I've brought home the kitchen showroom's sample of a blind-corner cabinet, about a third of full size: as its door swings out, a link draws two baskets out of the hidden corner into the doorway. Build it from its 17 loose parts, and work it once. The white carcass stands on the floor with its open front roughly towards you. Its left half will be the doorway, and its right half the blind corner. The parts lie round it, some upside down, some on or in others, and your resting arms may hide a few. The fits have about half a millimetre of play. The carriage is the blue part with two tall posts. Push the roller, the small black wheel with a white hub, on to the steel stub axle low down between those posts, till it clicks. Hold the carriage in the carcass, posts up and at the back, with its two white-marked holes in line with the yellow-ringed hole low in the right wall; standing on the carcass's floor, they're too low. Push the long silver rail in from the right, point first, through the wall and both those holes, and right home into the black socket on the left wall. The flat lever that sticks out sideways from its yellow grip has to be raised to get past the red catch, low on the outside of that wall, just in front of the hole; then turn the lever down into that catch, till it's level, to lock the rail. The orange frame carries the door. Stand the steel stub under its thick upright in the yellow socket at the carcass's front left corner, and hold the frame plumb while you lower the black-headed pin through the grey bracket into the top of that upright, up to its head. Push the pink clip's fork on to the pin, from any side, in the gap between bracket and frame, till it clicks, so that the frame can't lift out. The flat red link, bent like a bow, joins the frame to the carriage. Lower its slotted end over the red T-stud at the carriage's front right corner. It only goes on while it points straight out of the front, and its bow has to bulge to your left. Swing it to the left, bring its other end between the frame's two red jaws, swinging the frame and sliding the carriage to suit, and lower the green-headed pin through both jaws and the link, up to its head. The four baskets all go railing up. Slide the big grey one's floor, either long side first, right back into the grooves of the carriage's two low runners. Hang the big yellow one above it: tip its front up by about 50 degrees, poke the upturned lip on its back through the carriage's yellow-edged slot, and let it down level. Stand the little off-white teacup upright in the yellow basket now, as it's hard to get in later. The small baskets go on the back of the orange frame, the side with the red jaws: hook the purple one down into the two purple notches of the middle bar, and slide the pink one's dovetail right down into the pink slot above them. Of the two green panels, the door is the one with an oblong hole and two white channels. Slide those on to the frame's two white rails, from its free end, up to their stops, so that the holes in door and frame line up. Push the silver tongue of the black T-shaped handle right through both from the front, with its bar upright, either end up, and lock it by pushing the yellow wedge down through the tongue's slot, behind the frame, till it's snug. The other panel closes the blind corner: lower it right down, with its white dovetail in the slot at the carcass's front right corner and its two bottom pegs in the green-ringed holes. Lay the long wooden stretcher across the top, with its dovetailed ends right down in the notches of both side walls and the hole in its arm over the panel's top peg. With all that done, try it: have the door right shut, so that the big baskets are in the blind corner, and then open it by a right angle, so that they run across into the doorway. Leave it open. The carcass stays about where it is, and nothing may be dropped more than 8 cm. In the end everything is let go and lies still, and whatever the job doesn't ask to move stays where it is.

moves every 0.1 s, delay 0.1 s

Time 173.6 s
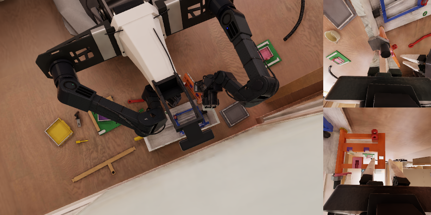C581 R526841335559570540445500583033 L549831318500600501400500501013

L500500496
L500500496
L500500496
L500500497
L500500497
L500500497
L500500497
L500500500500500500490
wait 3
L500500501500500500514
L500500502500500500512
L500500503500500500510
L499500511504503500500
L499491513504503500500
L499483512504503501500
